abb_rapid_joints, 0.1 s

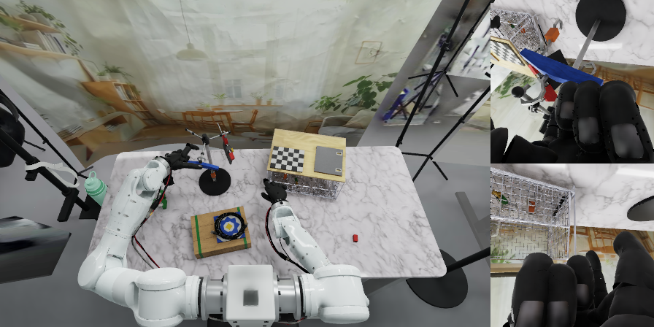R joints -88 -69 57 -101 -72 26 7, 499 -75 154, 44 62 -65, -90 33 -29, 31, tips -1 -124 193, 17 -153 191, 11 -119 114, 15 -111 103, 21 -115 96. L joints 62 -34 -69 -101 9 11 -37, 530 223 326, 0 -73 -68, 97 17 -18, 89, tips -76 99 199, -64 211 196, -11 118 119, -7 115 105, 2 117 92. Camera -119 -7 1290, 56 2 -83, -1 -100 -3
T_ROB_R: MoveAbsJ [-87.7,-69.2,57.0,-100.6,-72.3,26.0,6.6], vmax, fine, tool0;
T_ROB_R: g_MoveTo 30.5;
T_ROB_R: Set_thumb [-0.8,-124.1,193.0];
T_ROB_R: Set_index [17.0,-153.2,191.0];
T_ROB_R: Set_middle [10.5,-119.2,113.6];
T_ROB_R: Set_ring [14.6,-111.1,102.8];
T_ROB_R: Set_little [20.8,-114.9,96.2];
T_ROB_L: MoveAbsJ [62.2,-33.6,-69.3,-101.2,8.6,10.9,-37.2], vmax, fine, tool0;
T_ROB_L: g_MoveTo 89.2;
T_ROB_L: Set_thumb [-76.1,98.6,198.9];
T_ROB_L: Set_index [-64.3,210.9,195.8];
T_ROB_L: Set_middle [-11.2,118.2,119.0];
T_ROB_L: Set_ring [-7.2,114.5,105.3];
T_ROB_L: Set_little [1.9,117.2,92.0];

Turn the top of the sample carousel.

T_ROB_R: MoveAbsJ [-88.0,-67.0,54.7,-100.4,-80.1,30.5,8.3], vmax, fine, tool0;
T_ROB_R: g_MoveTo 33.8;
T_ROB_R: Set_thumb [-0.1,-124.7,192.7];
T_ROB_L: MoveAbsJ [62.4,-34.5,-68.6,-101.9,9.3,11.9,-36.5], vmax, fine, tool0;
T_ROB_L: g_MoveTo 91.0;
T_ROB_L: Set_thumb [-75.5,99.1,199.1];
T_ROB_L: Set_index [-63.6,210.4,196.1];
